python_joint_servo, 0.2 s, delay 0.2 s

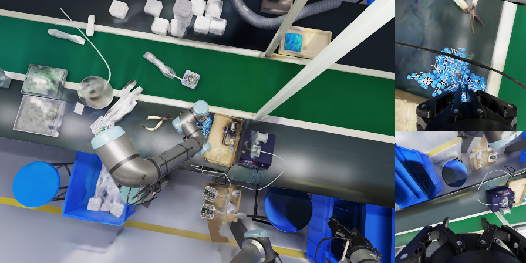R joints 45 -127 111 -95 -70 -42, 374 -442 428, 48 1 -87, -1 100 1, 88. L joints 65 -71 116 -135 -90 35, 523 294 34, 0 0 -100, 86 52 0, 12. Camera 271 163 1338, 14 9 -99, 50 -87 0
right.servo_j([0.779, -2.214, 1.941, -1.661, -1.216, -0.727])
right.gripper.move(0.088)
left.servo_j([1.142, -1.232, 2.028, -2.361, -1.571, 0.604])
left.gripper.move(0.012)

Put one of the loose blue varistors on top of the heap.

left.servo_j([1.128, -1.206, 2.004, -2.361, -1.572, 0.590])
left.gripper.move(0.000)
